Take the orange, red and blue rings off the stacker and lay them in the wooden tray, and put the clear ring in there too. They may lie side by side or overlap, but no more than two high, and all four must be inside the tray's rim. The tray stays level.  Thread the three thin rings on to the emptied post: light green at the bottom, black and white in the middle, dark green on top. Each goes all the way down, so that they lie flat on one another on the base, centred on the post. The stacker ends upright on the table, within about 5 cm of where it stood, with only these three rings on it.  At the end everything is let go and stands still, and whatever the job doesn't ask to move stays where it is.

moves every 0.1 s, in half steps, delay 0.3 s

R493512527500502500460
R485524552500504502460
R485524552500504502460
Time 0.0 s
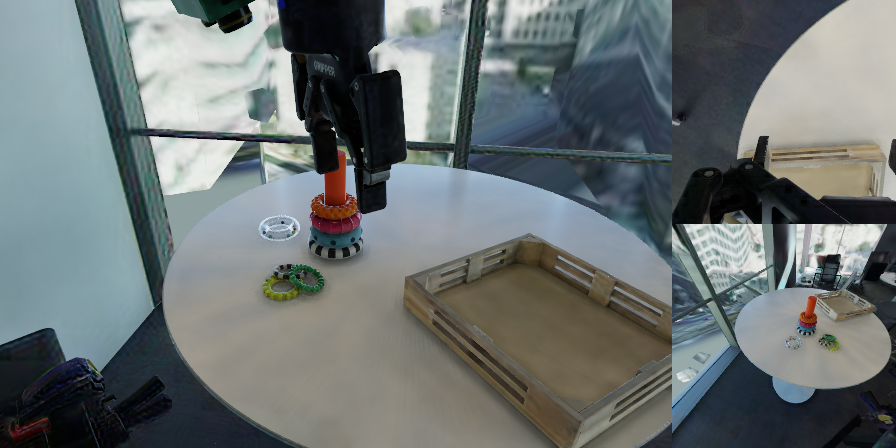C529 R501544336509600502461502592086e387444297

R482530566502506500470
R483534574502506500479
R479538586504508501489
R483532572504508501500
R483532574504508501500
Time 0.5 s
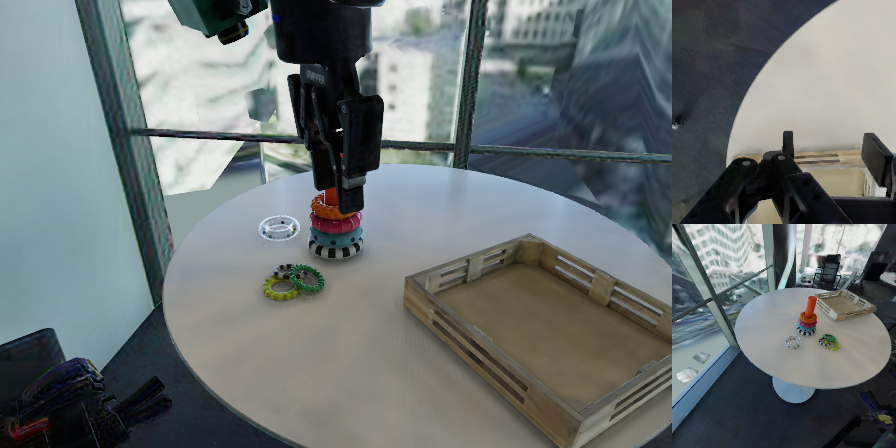C529 R497548346507600500462503592044e389444299

R482534576504508501500
R479536586504510501500
R483530572502508500500
R483532574502508502500
R484532578504508503500
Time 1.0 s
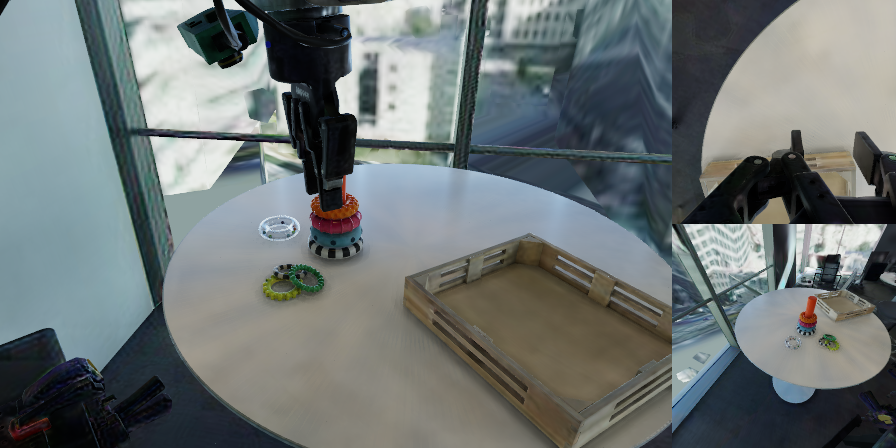C529 R494554358507600500464502593043e392444302

R484534589504510503500
R491528576504508501500
R490530579504508503500
R489530583504508503500
R485534593504510503500
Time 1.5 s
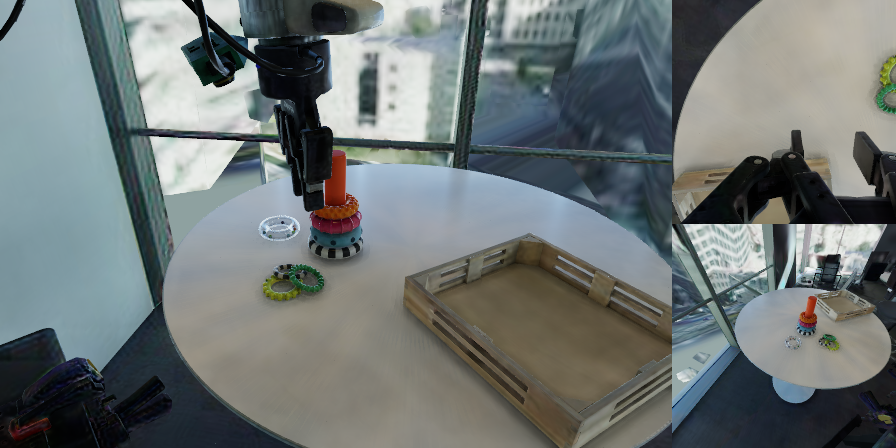C529 R489561372506600500467502594043e397445308

R490528579502508502500
R488530581502508502500
R489532585502510502500
R487534593504510503500
R490528577502508502500
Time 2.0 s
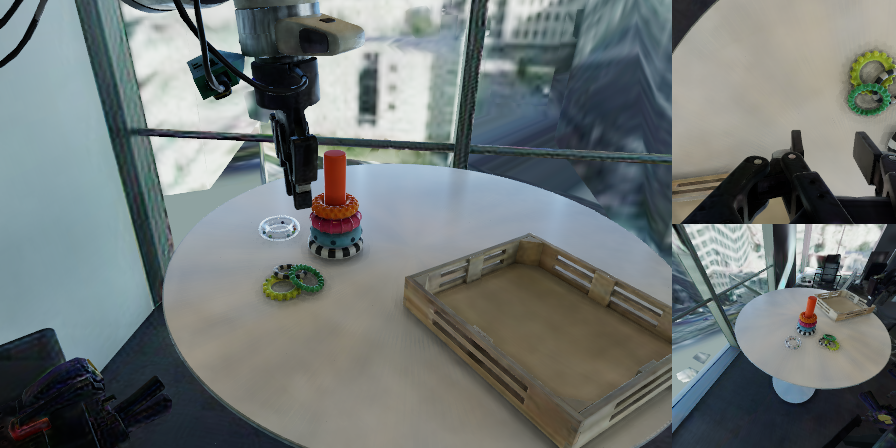C529 R485566383505600499469502595043e402446314

R490530579502508502500
R489532583502508502500
R488536591502508500500
R490530577502508500500
R490532579502508500500
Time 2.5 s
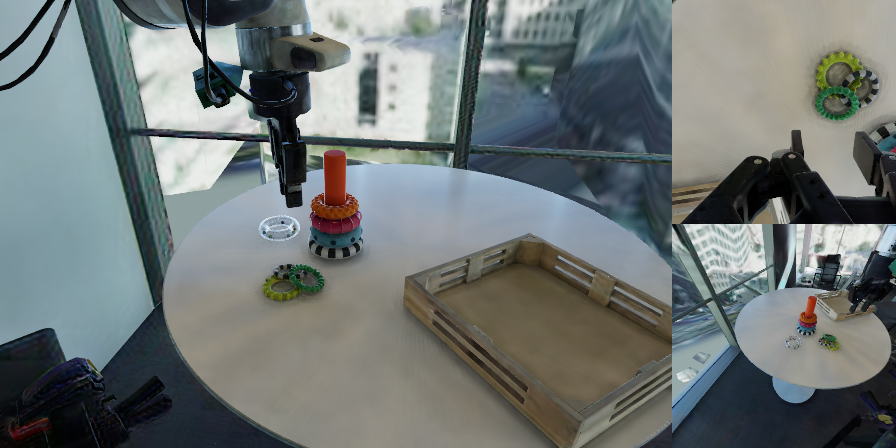C529 R481572398503600500473501596043e408448322

R491534582500508500500
R490536590500508500500
R495530574500506500500
R494532578500506500500
R493534582500506500500
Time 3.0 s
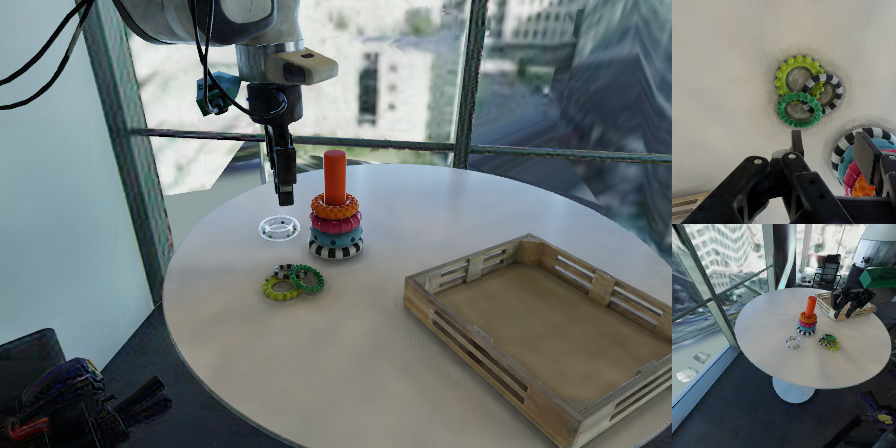C529 R477578410502600500476500597043e413452328

R492536590498508498500
R494532576498506498500
R492534578498506500500
R491536582498506500500
R490538590498508500500
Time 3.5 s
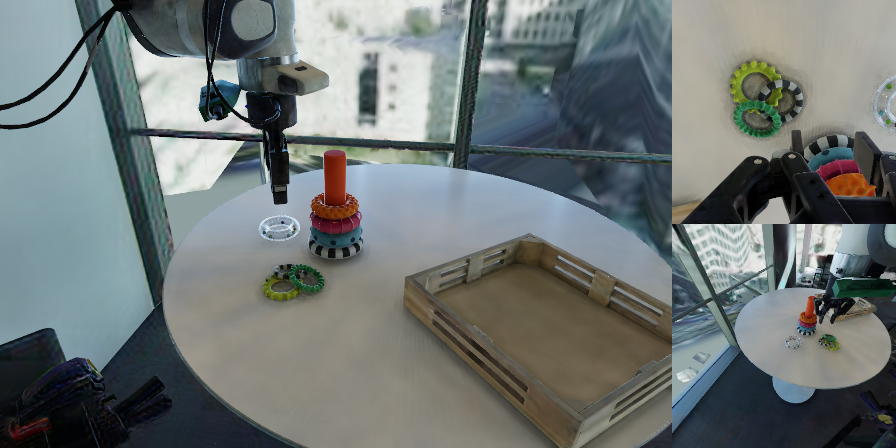C529 R473584425501600500479500598043e417457338

R493532574498506500500
R495542564498506500500
R499546551498506500500
R500548543496506499500
R501546541
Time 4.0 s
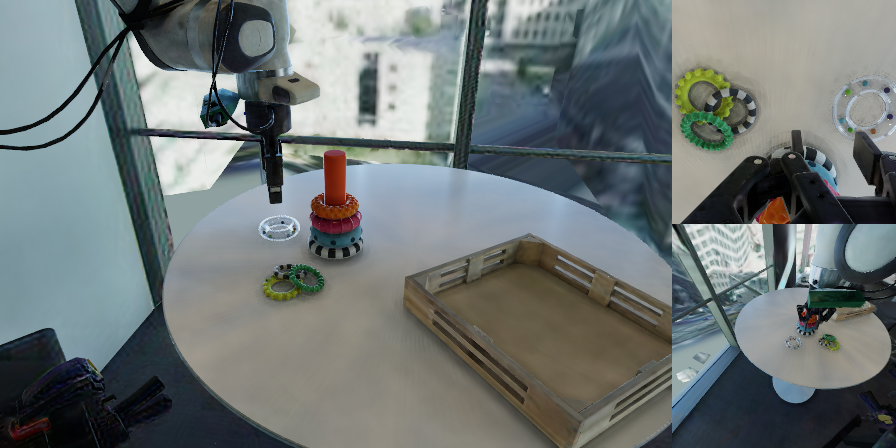C529 R469591437500600501482499598043e421464346

R504538535
R505532527
R509526518
R512524512
R512522510
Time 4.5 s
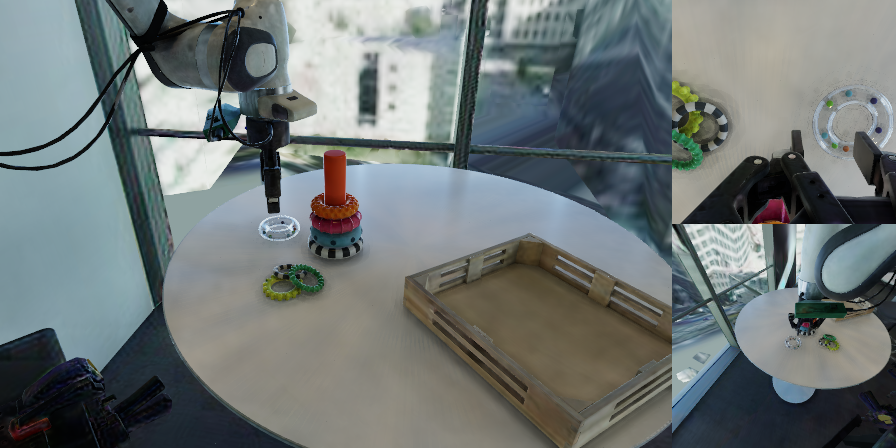C529 R468598442498600500483500599043e423469351

R510520510
R511520508
R511520508
R511514508
R511508508
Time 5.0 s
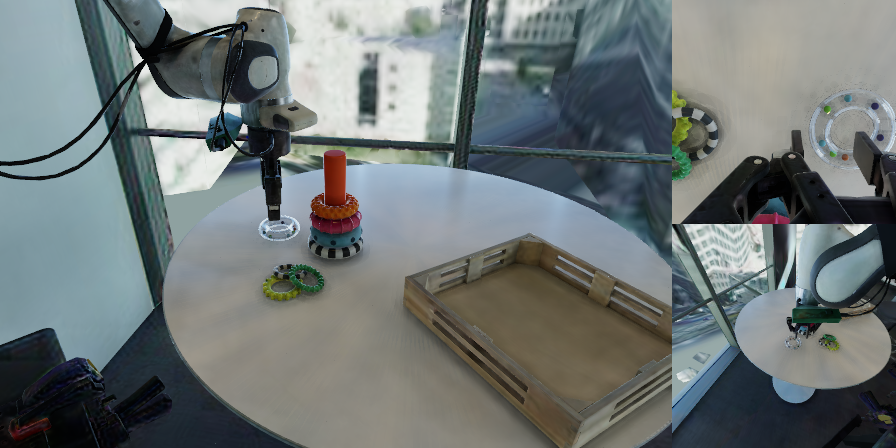C529 R468602443498600499483500599043e424472354

R511504508
R511500508
R509500506
R506502503
R506502501
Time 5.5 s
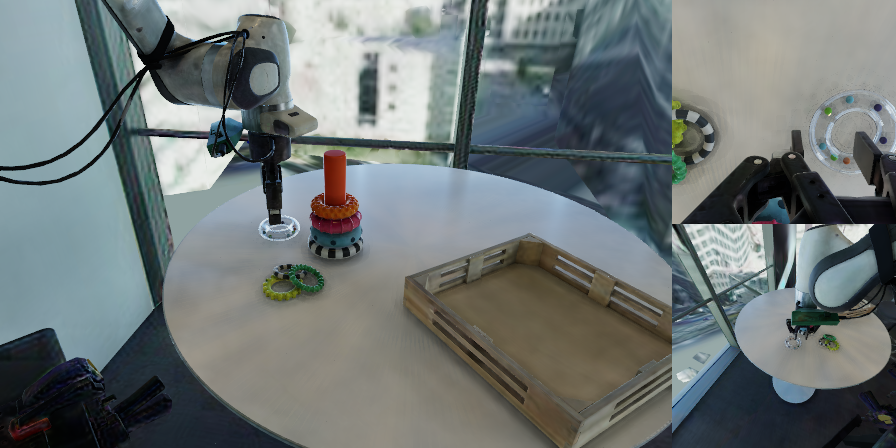C529 R468604443499600499484500599043e425473354

R504502501
R504502501
hold
hold
hold
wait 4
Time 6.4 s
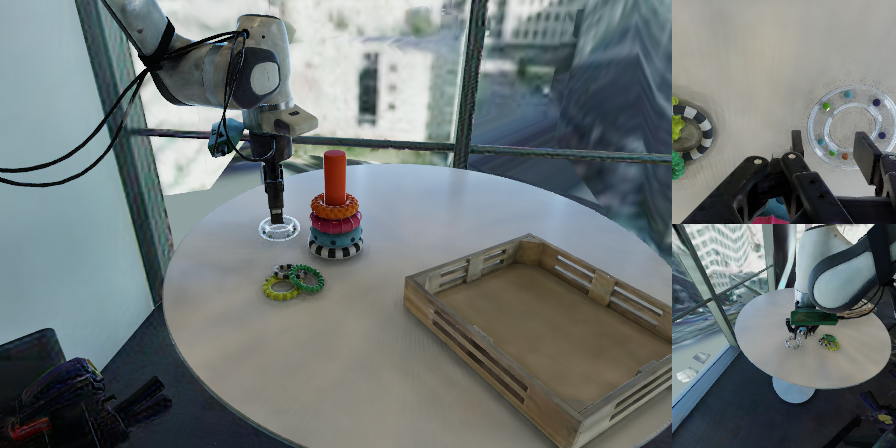C529 R469604444500600499484501599043e425474355

hold
R504514499
R506528499
R506530499
R504534499
R502530500
R502526502
R502518502
R502516502
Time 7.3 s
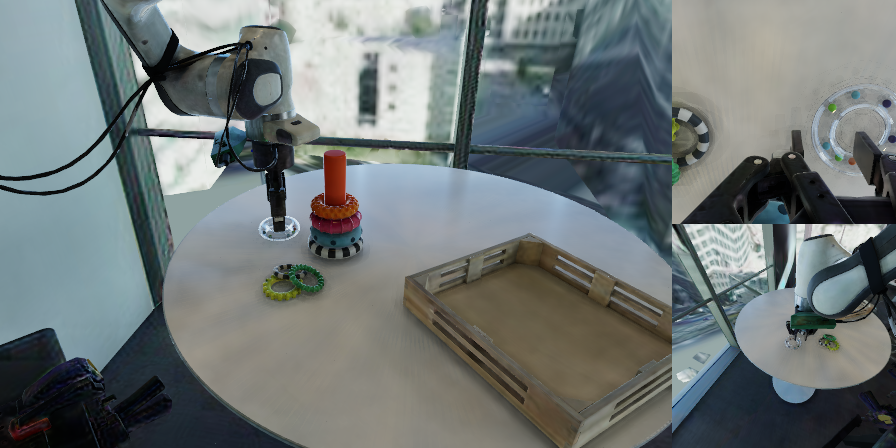C529 R470609443500600499484501599043e426476356

R502516502
R500518500
R500520500
R500516500
R500510500
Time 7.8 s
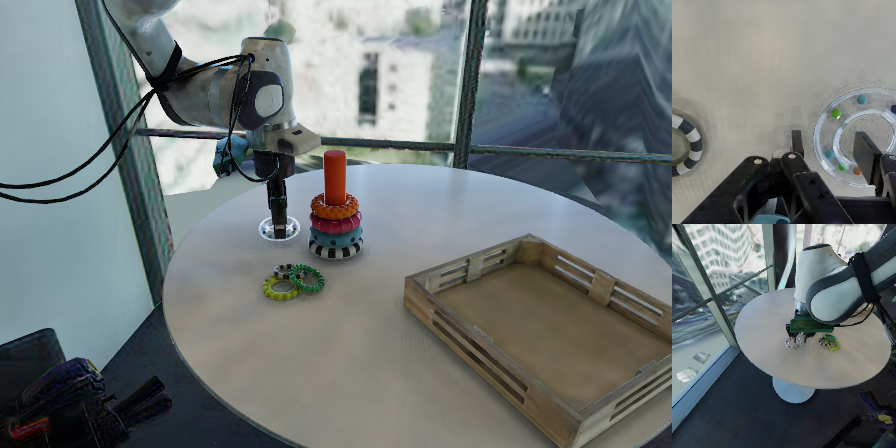C529 R470612443500600499484501599043e427478358

hold
hold
hold
R502498500502500500460
R500498500500500500460
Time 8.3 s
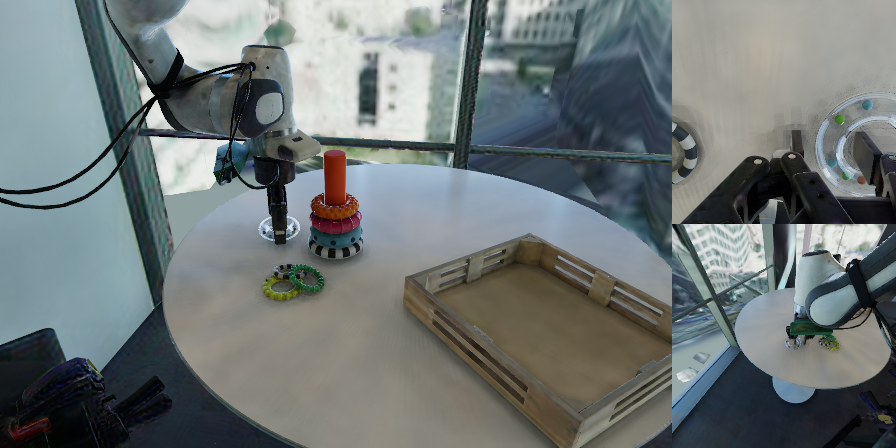C529 R470615443500600499484501599043e427479358

R500498500500500500460
R500500498500500500470
R498500498500500500477
R498500498500500500477
R498500498500500500477
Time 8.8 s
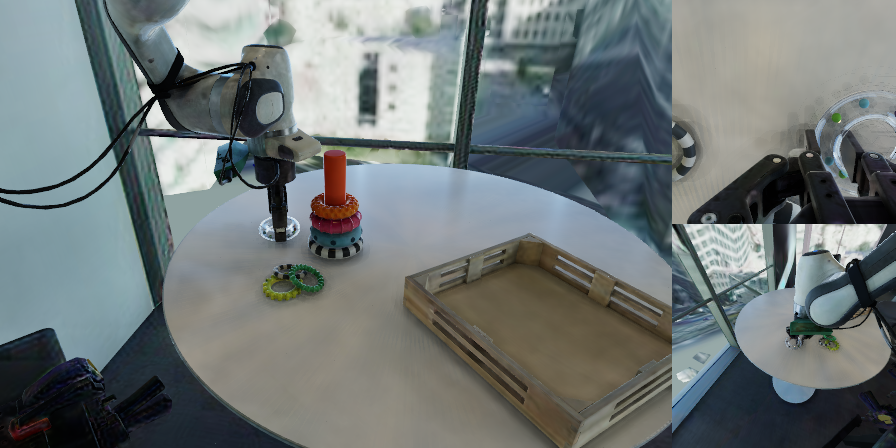C529 R470615444500600500484500599023e427478358

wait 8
R498468498
R498436498
R501388494
R498348487
R504338446
R506346408497500506490
R509384382497500508490
R506418373496498509490
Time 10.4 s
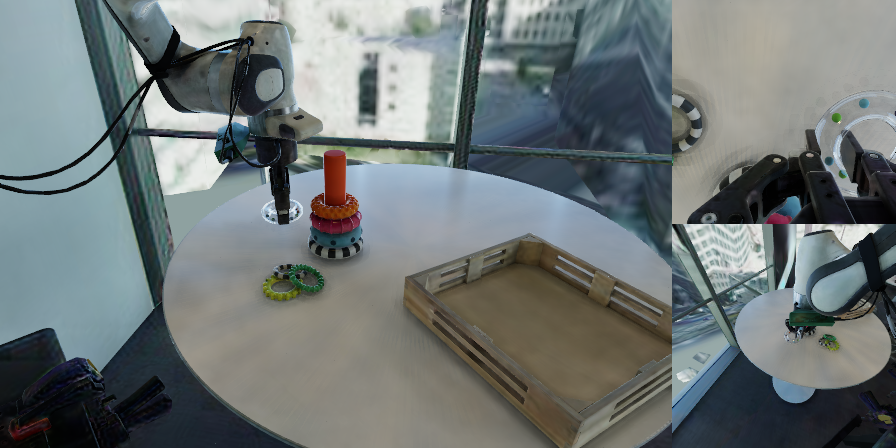C529 R473600445503600501484499599023e424472353

R502440376498496510490
R493458401498496510490
R492460407501496508490
R494456409501496508490
R499450404501496508490
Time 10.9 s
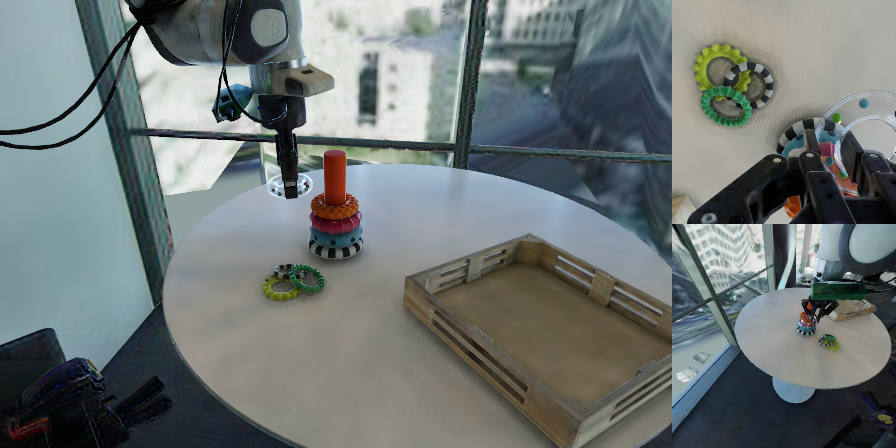C529 R479584428503600499486501599023e420460341

R498454418503496509490
R499452414503496507490
R500450411503494509490
R501448405501494508490
R498454418501494508490
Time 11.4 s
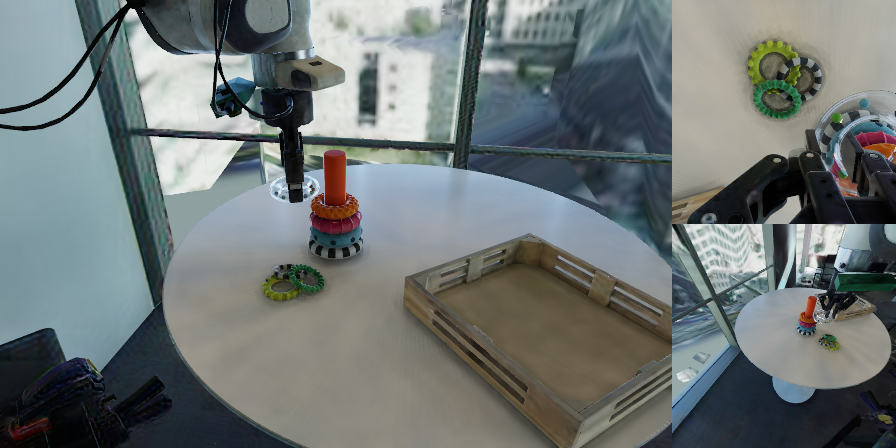C529 R482579414503600499487501599023e416454333

R504456419503496507490
R512460419503496507490
R520462412503496509490
R515468426503494509490
R526476434503494509490
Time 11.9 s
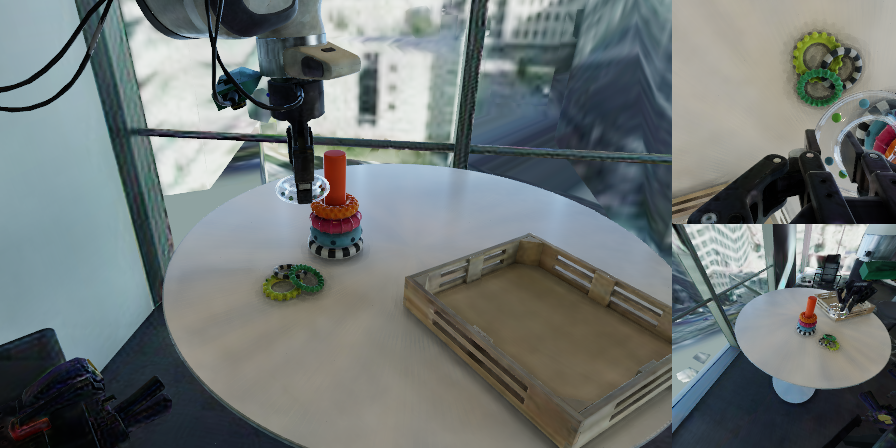C529 R487573400503600499487502599023e413451325

R537484442503494509490
R549488444503494509490
R541490454503496509490
R552500469503496509490
R564508483503494509490
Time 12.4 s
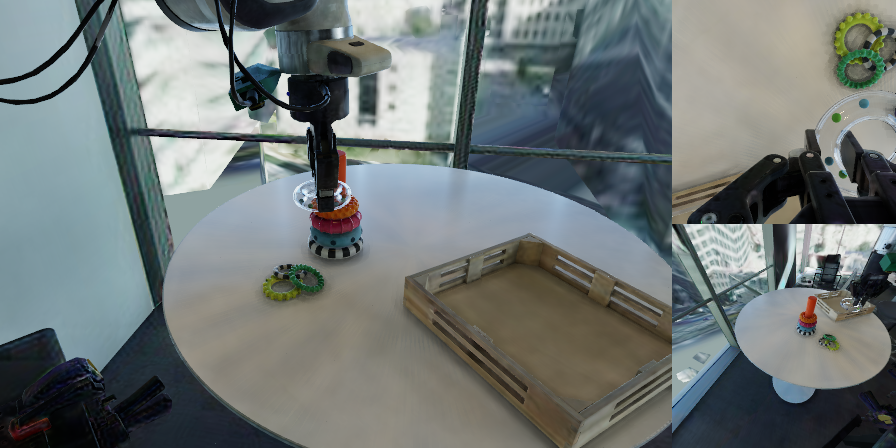C529 R497571386503600499486502599023e413450321

R577518489503494509490
R568520496503494509490
R573526499503496509490
R579528504504496509490
R588530506504494509490
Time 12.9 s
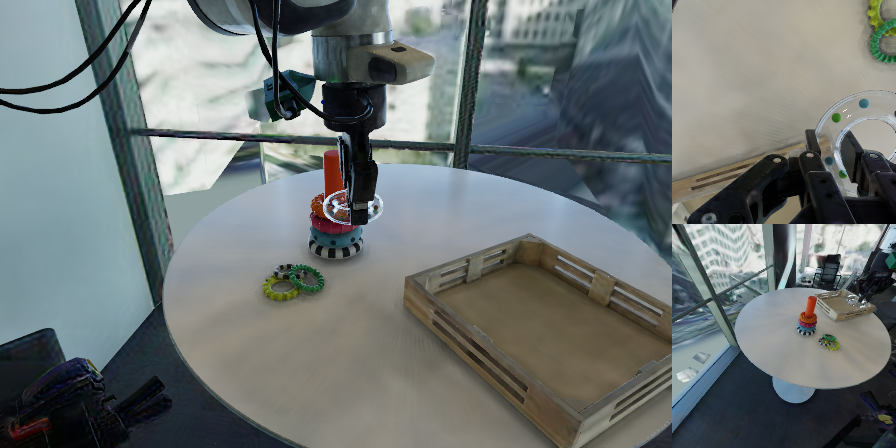C529 R509573380504600498486502599023e419452323

R576526507504494509490
R580528506504494509490
R582528507504496509490
R588530506504496509490
R574524507504496509490
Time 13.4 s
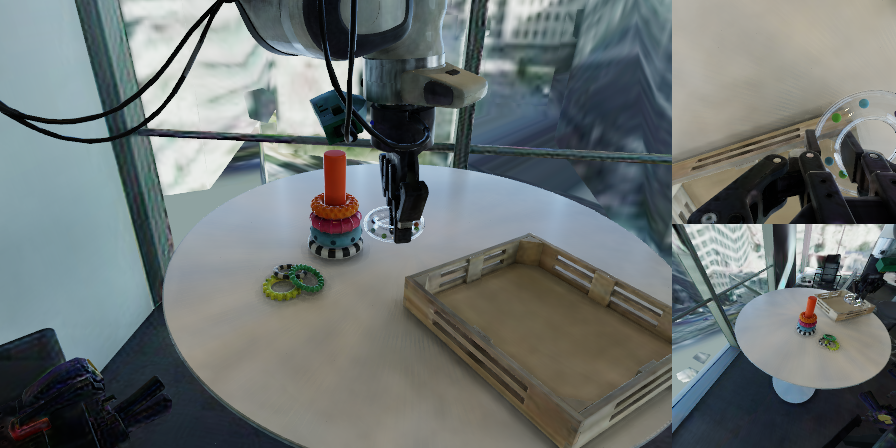C529 R523579379504600498486502599023e428458327

R576528506504494511490
R580532506504494511490
R588534508504494509490
R574530507504494509490
R561546509504496509490
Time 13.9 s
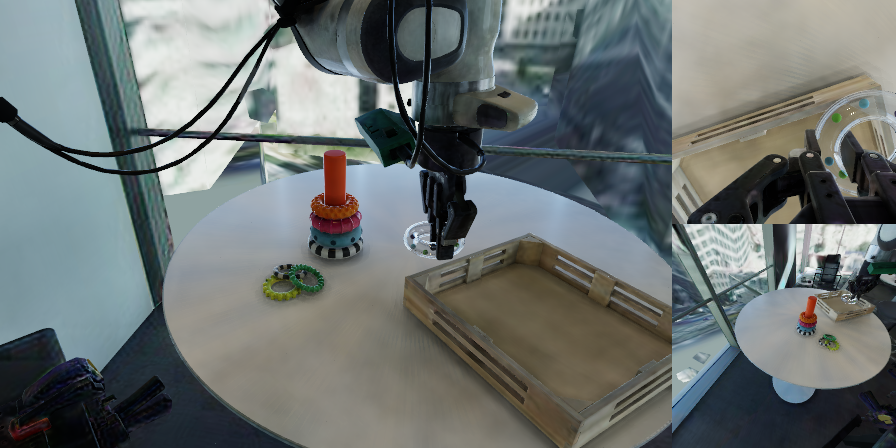C529 R536584377503600498486503599023e437465330

R551562511506496509490
R545570510506496509490
R533578510506494509490
R524576512507494507490
R516568515507494505490
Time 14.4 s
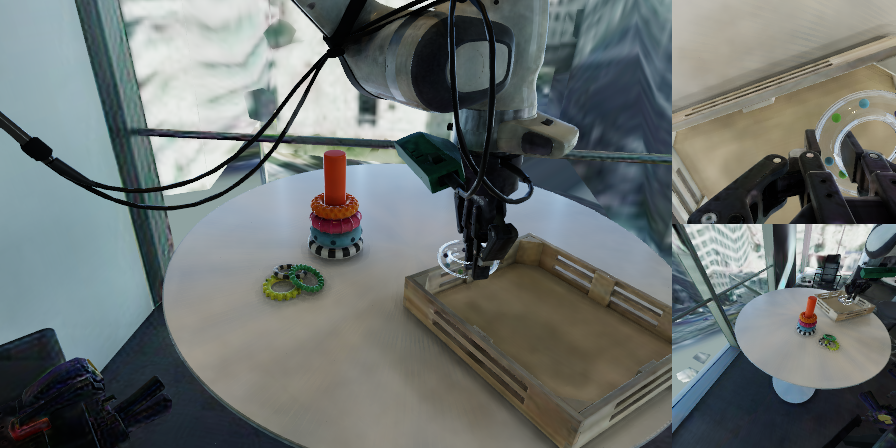C529 R547594376502600497487504599023e447476333

R513556517509496504490
R511538516509496504490
R509530516509496504490
R509522516509496504490
R507520516509496504490
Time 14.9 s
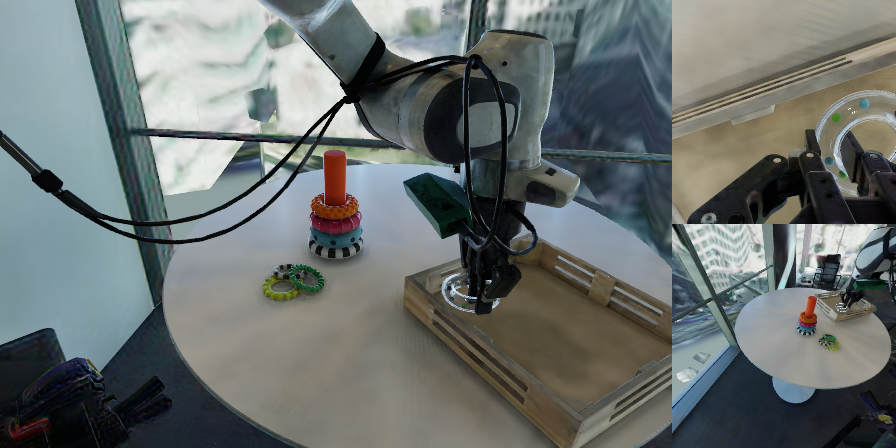C529 R548606376501600496486504599023e452483335

R508520514509496504490
R506520513509496504490
R506520513509496504490
R506520513509496504490
R507516516509496504490
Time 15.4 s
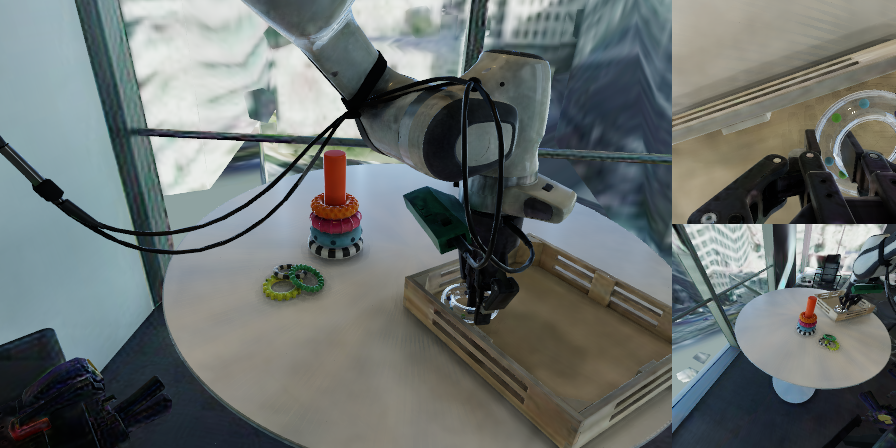C529 R549610376501600496486504599023e453485336

R507510516509496504490
R507504516509496504490
R505500515509496504490
R506500513509496504490
R504500511508496503490
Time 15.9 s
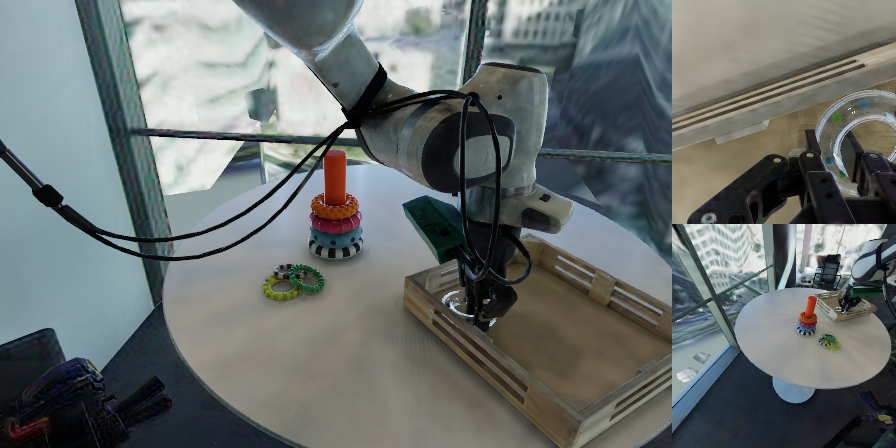C529 R549612376501600496486504599023e454487336

R503502509506496503490
R503502509505498505490
R501502508505498505490
R501502508505498505490
R499502506505498505490
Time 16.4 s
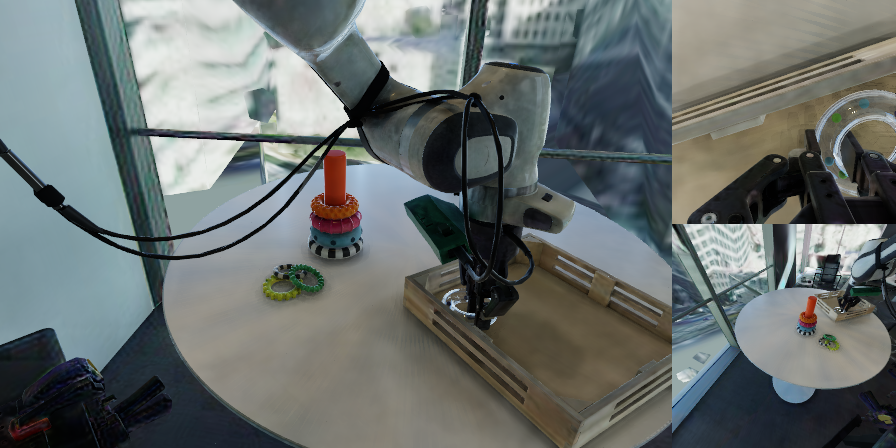C529 R549612377502600497485503599023e454487336

R499500506505498505490
R499500506505498505490
R499500506505498505490
R499500506505498505490
R499500506505498505490
R499500506505498505490
R497500504
R496500501
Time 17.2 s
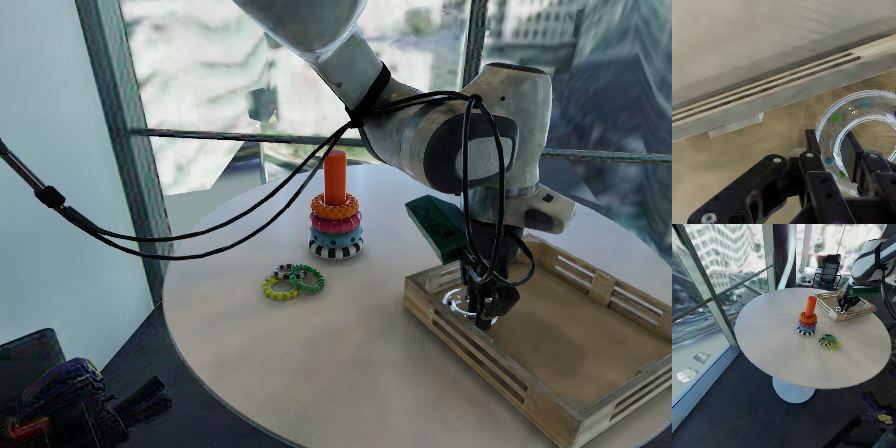C529 R550612377501600498485502599023e454487336

R496500501
R494500501
R493498503
R494498501
R496498501
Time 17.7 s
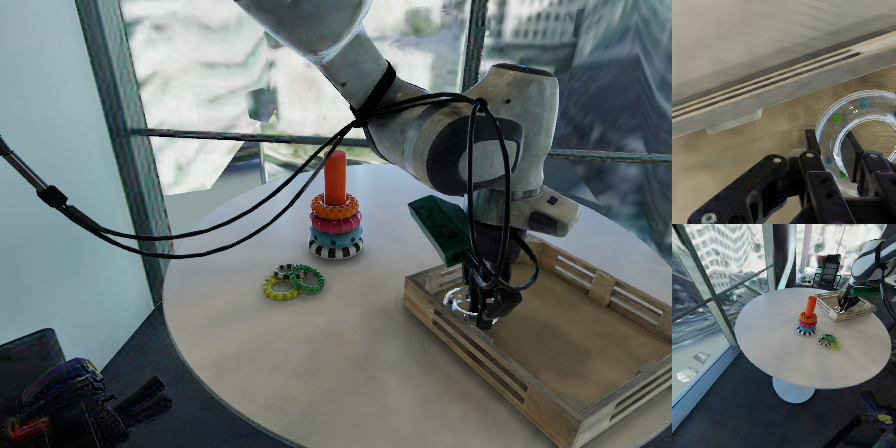C529 R550612378501600500485500599023e455488335

R496498501
R496498501
R494500501500498502514
R494500499500498502511
R496500499500500502511
R496500499
R496470499
R496442499
R489398504502500502500
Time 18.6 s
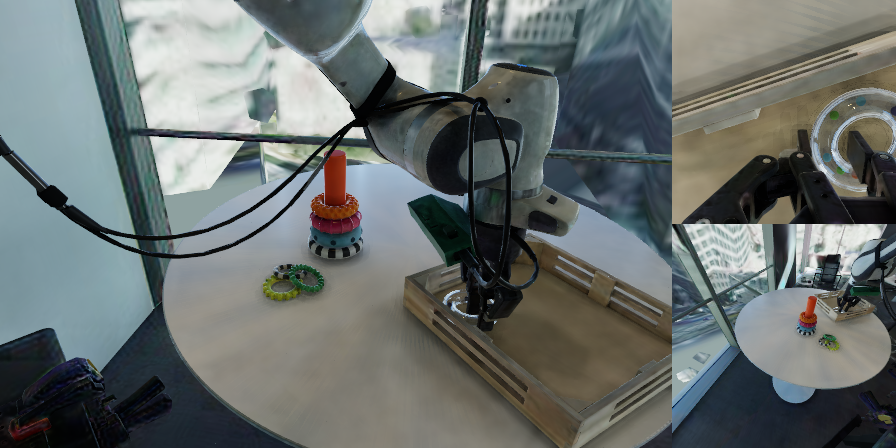C529 R550612378500600500484500599034e454487335

R481362505504498503500
R458368521513494506500
R437390535523490510500
R426426538526490513500
R414456537528488513500
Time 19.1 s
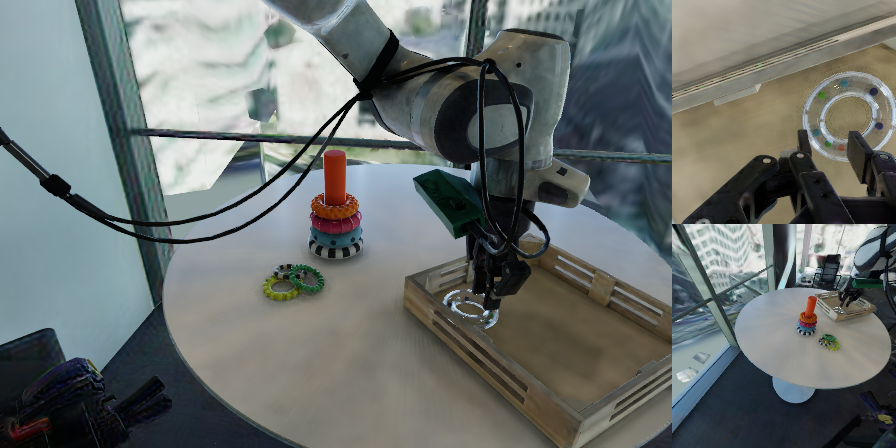C529 R551598381500600502483498599034e452483334

R409472541530486514500
R417480534526488513500
R416476538528488511500
R415474542531488510500
R423474535527490509500
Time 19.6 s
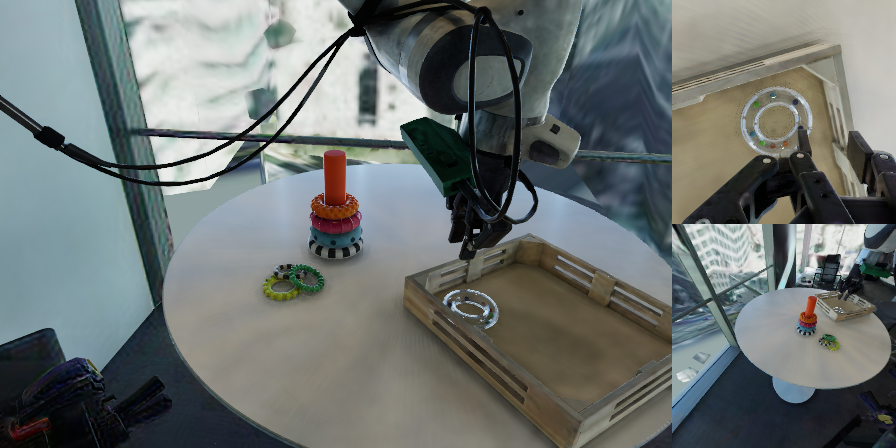C529 R540588393490597524476474594034e448475328

R420474537527490507500
R418474540529488507500
R425478533525490507500
R423478535527490509500
R420478537529488509500
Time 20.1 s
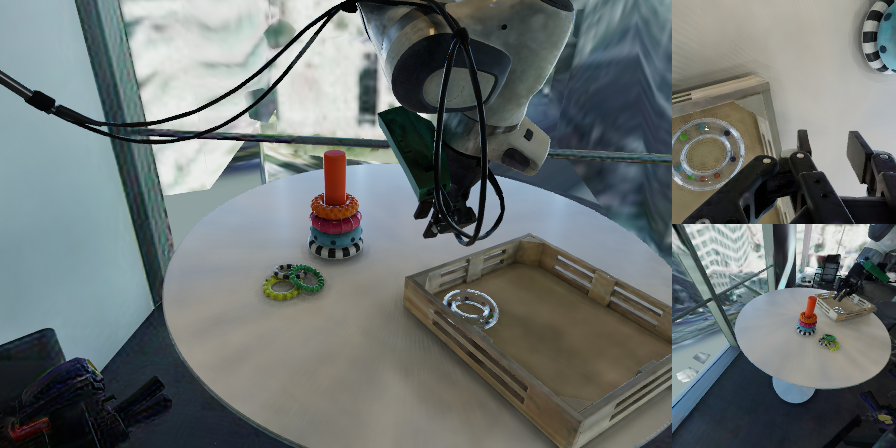C529 R528584404480588542472453584034e448472325

R426482529525490509500
R421480533527488511500
R416480536528488511500
R423482531525488510500
R428500530521490510500
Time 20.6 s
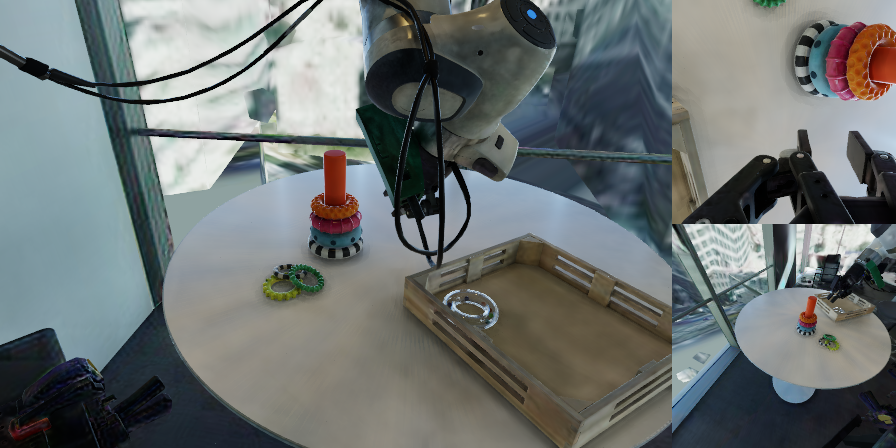C529 R519580414472578556470437572034e447471322

R436516527515492507500
R440528526513494506500
R449532521511494506500
R461530513507496505500
R473532505
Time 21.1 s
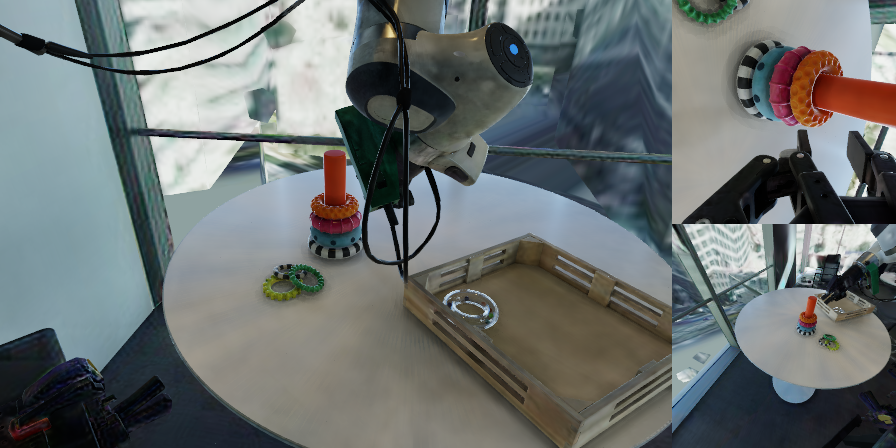C529 R508578423464566566469425558034e448471321

R480532500
R484532499
R486530500
R488532500
R489532502
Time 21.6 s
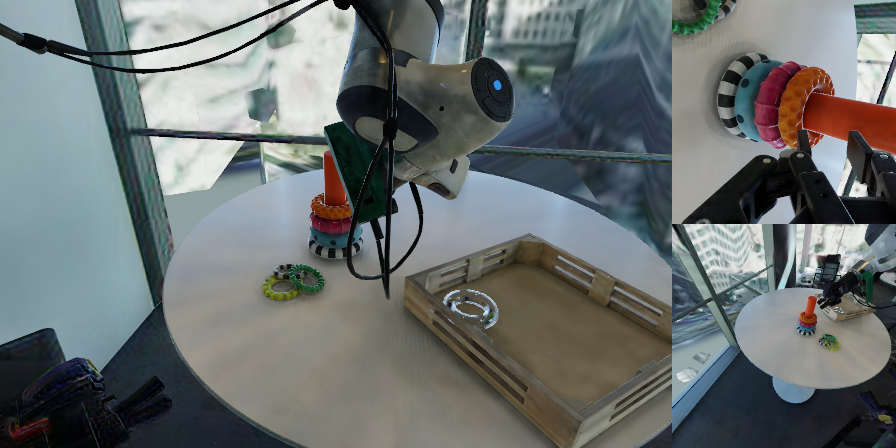C529 R504582426461562568469421554034e450474321

R492532501
R492528499
R494522499496504499500
R494518497496504497500
R494516497494504497500
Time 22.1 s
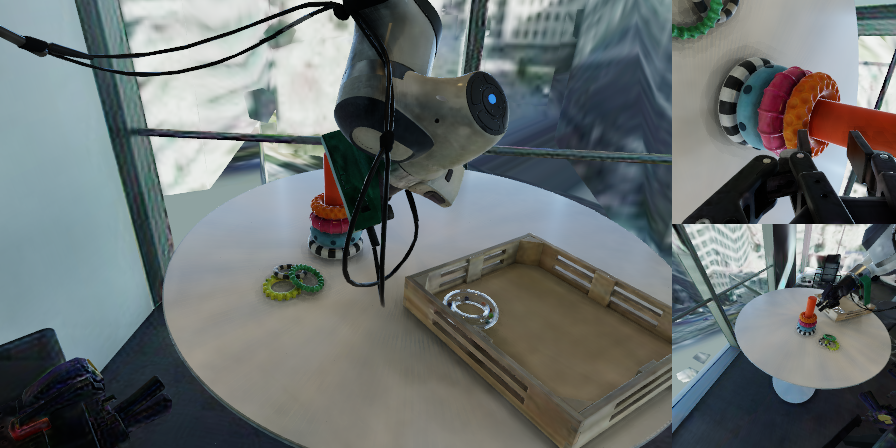C529 R503584427460561568470421553034e451475322

R494516497494502497500
R495516495494502499500
R495518495494502499500
R495518495494502499500
R495518495494502499500
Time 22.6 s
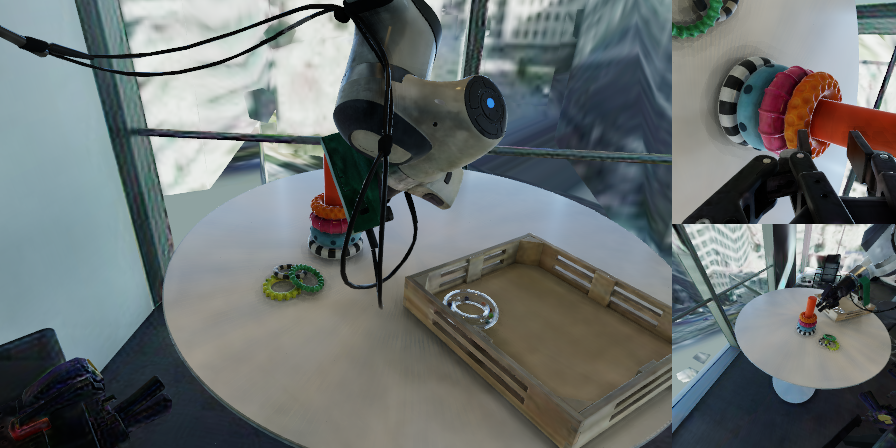C529 R503585427461561569470421553034e452475322

R495516495494502499500
R495516495494502499500
R495516495494502499500
R495516495494502497500
R495514495494502497500
R493512495494502499500
R491510494
R491510494
R491510494
R491510494
R493508495
R495506495
R497502495
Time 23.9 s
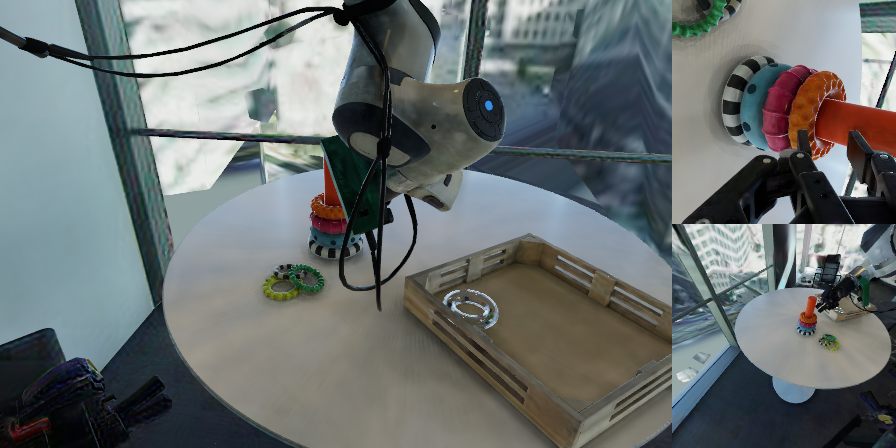C529 R503586427461562569470421554034e452476322

R499498494
R499498494
R499498494
R501510496
R500520498
R500522498
R500526502
R499528504
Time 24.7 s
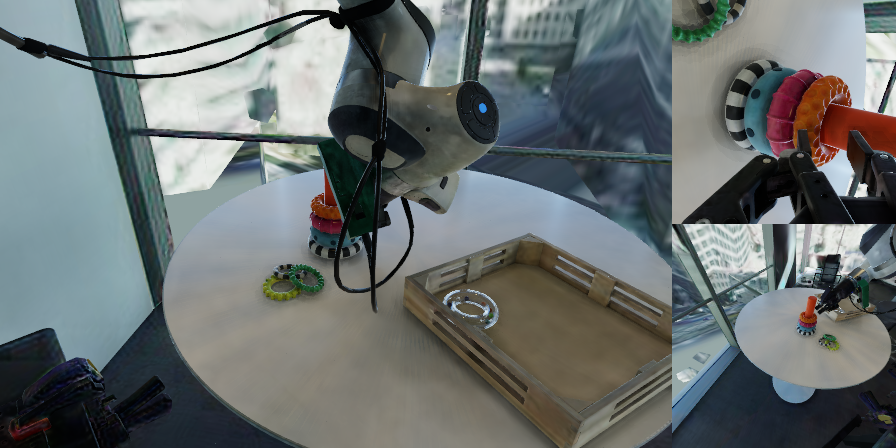C529 R502588427462562568470422555034e452476322

R499526504
R501526506
R503524507
R503522509
R505518507
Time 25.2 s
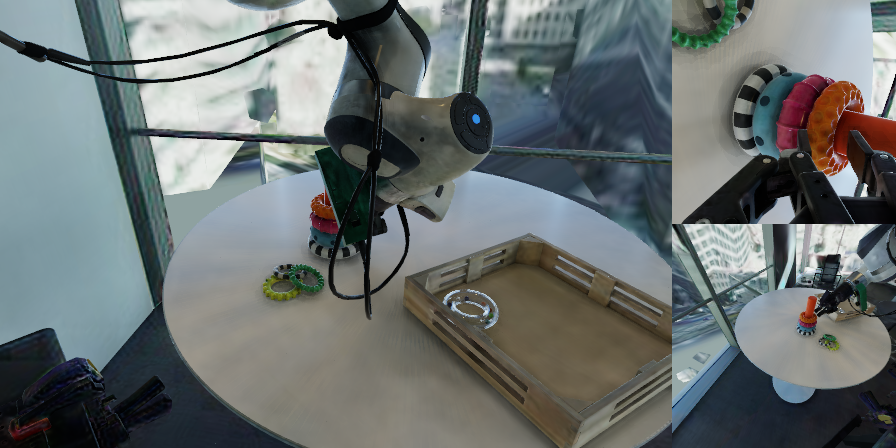C529 R501591427462563568471422556034e453477323

R507512505
R509508504
R509504504
R509504504
R509504506
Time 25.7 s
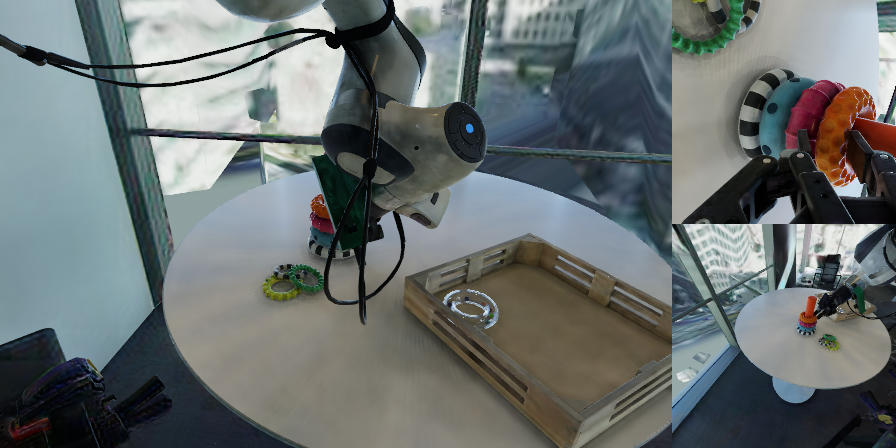C529 R500594428462563567471423556034e453479324

R509504506
R508504503
R508504503
R508502503
R508502503
R508502503
R508502503
R508502503
R508502503
R504502503
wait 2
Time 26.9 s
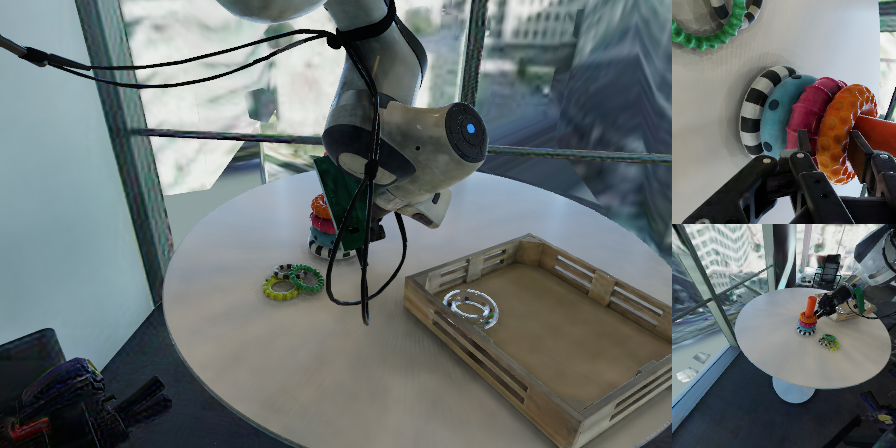C529 R501594428462563567470423556034e454479324

hold
R500502500500500500466
R500502500500500500466
R498502500500500500469
R495508495500500500476
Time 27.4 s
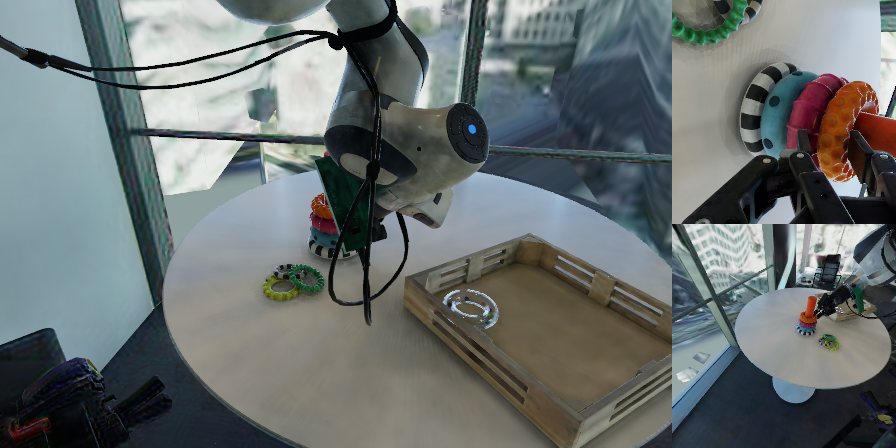C529 R501594429462563568470422555027e454479324

R495508495500500500477
R495508495500500500477
R495508495
R495508495
R495508495
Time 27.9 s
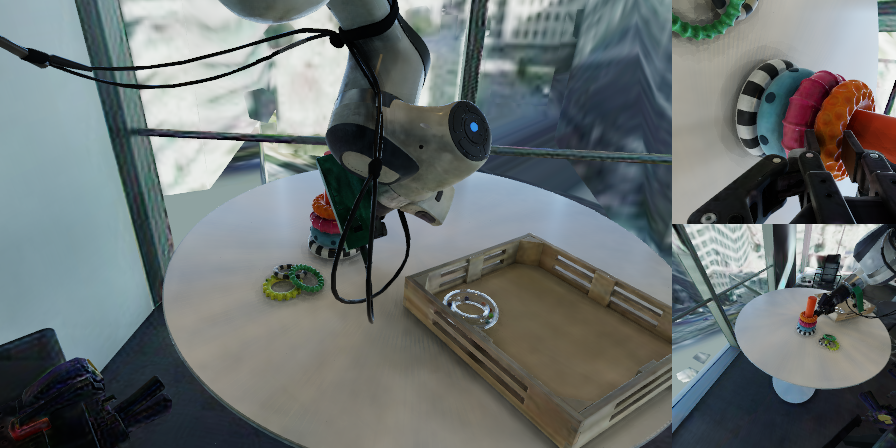C529 R502593429462563568469422555023e453478324

R495508495
R495508495
R495508495
R495508495
R495508495
R495508495
R495508495
R495508495
R495508495
R492486497
R491464496
R491428496
R491394496
R489362496
R485342493
R484338489497502506490
R480342484495502505490
R504366468495508505490
